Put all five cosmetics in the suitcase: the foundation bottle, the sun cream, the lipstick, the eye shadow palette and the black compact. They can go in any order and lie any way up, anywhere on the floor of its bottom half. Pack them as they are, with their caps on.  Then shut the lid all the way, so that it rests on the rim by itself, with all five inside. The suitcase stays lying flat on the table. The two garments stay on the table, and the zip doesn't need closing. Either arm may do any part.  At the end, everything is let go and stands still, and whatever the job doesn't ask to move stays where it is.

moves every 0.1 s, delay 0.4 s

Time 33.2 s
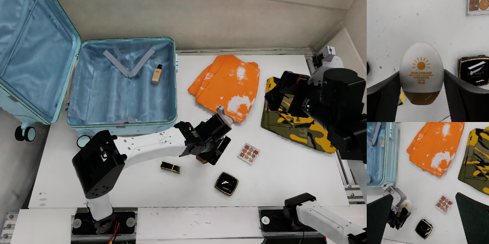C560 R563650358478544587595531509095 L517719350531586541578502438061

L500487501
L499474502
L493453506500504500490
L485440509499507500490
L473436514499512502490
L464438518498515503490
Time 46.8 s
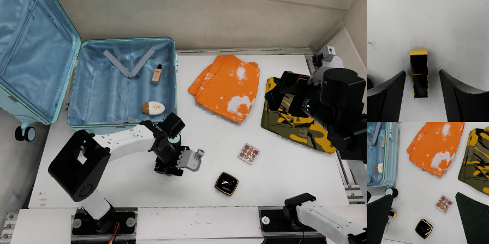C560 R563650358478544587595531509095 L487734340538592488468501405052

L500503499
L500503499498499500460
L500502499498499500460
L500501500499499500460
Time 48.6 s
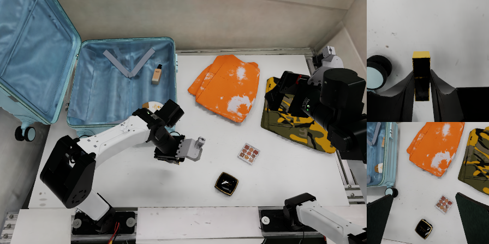C560 R563650358478544587595531509095 L487720342539592490471502404022

L501492502
L503492503502501497490
L504494503
L503496502
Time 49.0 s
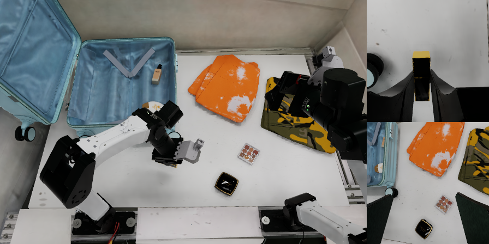C560 R563650358478544587595531509095 L485720340536592487470498405022

L502499501
hold
hold
hold
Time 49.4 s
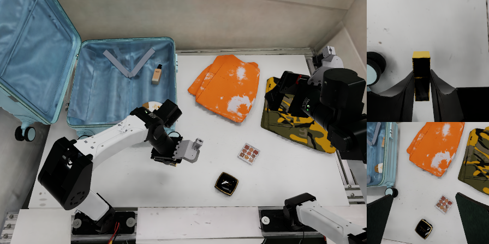C560 R563650358478544587595531509095 L484719341537592488469500405022

L499488503500498500490
L497475505500496500490
L488460515500494500490
L477452522499493500490
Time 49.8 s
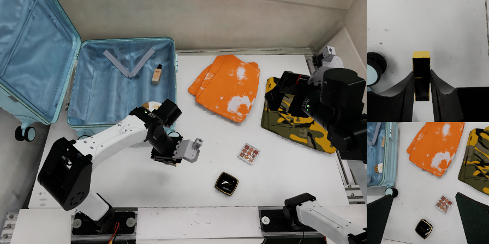C560 R563650358478544587595531509095 L485718341538592488469500405022

L465456529498493501490
L459463531497494503490
L460478526495497504490
L464490522493499505490
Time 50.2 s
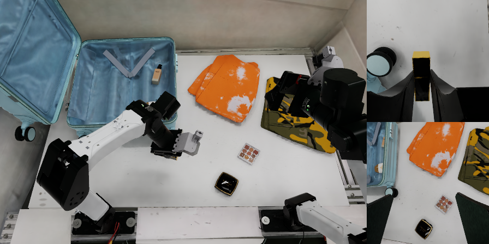C560 R563650358478544587595531509095 L485712344540591491471503404022

L468497519493501504490
L470498520494501503490
L471498523496501502490
L472499524496501501490
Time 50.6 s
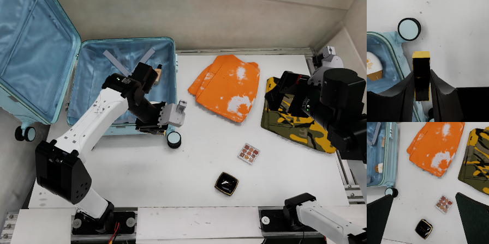C560 R563650358478544587595531509095 L474695359543590501483509402022

L471503526496501501490
L471506527495501501490
L472508526495501501490
L473512526495501501490
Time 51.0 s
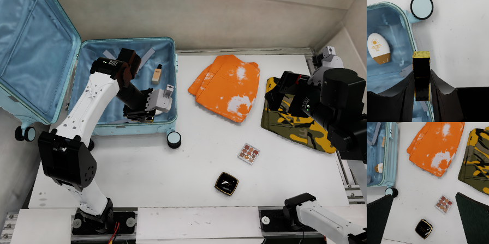C560 R563650358478544587595531509095 L464691369542591502485509401022

L473514525495500501490
L474516525495500501490
L474521525495499501490
L474525525495499501490
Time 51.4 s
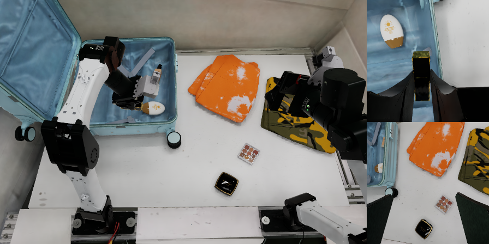C560 R563650358478544587595531509095 L454690381542591504488510401022

L476528523494499501490
L477533522494498500490
L479538520494498500490
L481541517494497500490
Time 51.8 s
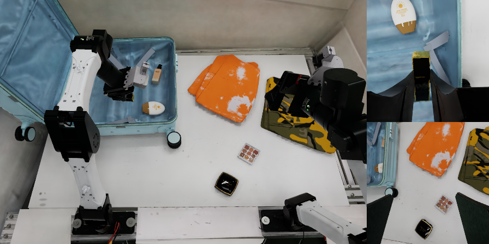C560 R563650358478544587595531509095 L447692390541591506490511401022

L486545518495496500490
L490547518496495500490
L492547516497494500490
L495540509496495500490
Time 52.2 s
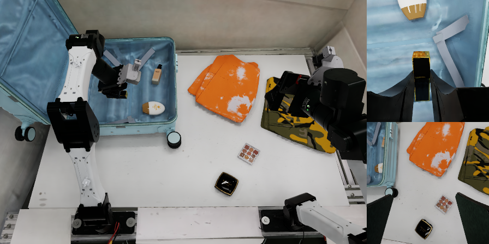C560 R563650358478544587595531509095 L439699398541591505493508401022

L497540503494494500490
L499538500494494500490
L500538497493494500490
L501537496493494500490
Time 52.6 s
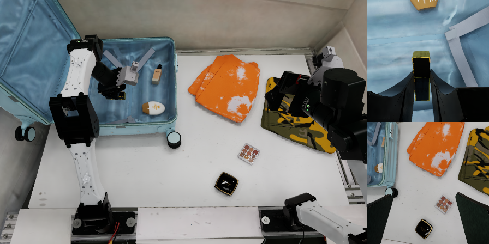C560 R563650358478544587595531509095 L434710405541591506496508400022

L501533497493495500490
L501530496493495500490
L501529495493496500490
L501529493493496500490
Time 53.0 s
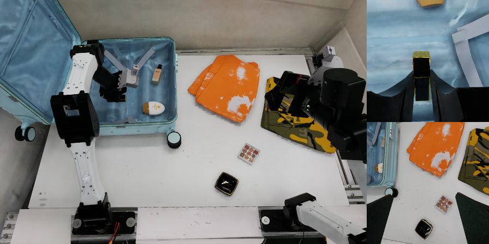C560 R563650358478544587595531509095 L433717406541591506500507400022

L502529492493496500490
L502528491492496500490
L502525491493497500490
L502522492493497500490
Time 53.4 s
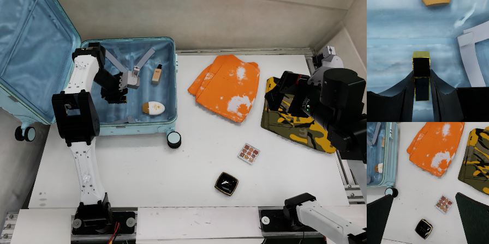C560 R563650358478544587595531509095 L433720407541591507502507400022

L502520491493498500490
L502519490493498500490
L502519490493498500517
L502519490493498500517
